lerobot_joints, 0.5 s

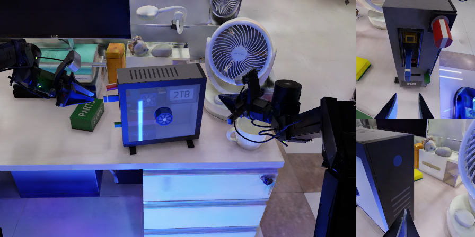R joints 4 114 68 34 -49 -9, 503 -126 172, 56 81 -17, 82 -57 0, 0. L joints 10 119 100 -60 61 75, 445 234 175, 24 -86 -45, -95 -30 7, 23. Camera -246 -40 699, 77 4 -64, 9 -99 5
{"right_j1.pos": 4.1, "right_j2.pos": 114.2, "right_j3.pos": 68.2, "right_j4.pos": 34.2, "right_j5.pos": -49.4, "right_j6.pos": -9.5, "right_grip.pos": 0, "left_j1.pos": 10.4, "left_j2.pos": 118.6, "left_j3.pos": 99.6, "left_j4.pos": -60.0, "left_j5.pos": 61.4, "left_j6.pos": 74.8, "left_grip.pos": 26}

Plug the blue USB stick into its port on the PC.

{"done": true}
